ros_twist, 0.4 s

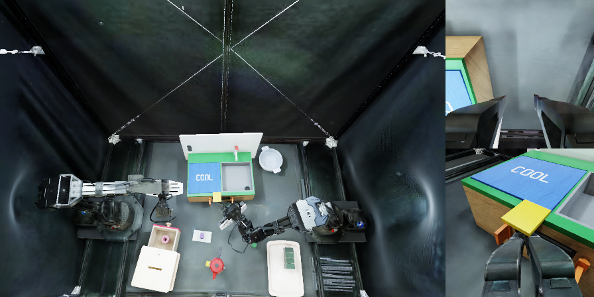R 69 15 86, 74 64 -21, 66 -75 2, 0. L 113 236 150, 25 1 -97, -4 100 0, 32. Camera -219 17 1239, 44 -1 -90, 1 -100 2

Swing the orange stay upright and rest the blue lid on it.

right_twist: {linear: {x: 0.016, y: 0.003, z: 0.138}, angular: {x: -0.12, y: 0.12, z: -0.01}}
right_gripper: {position: 0.000}
left_twist: {linear: {x: 0.000, y: 0.000, z: 0.000}, angular: {x: 0.00, y: 0.00, z: 0.00}}
left_gripper: {position: 0.031}
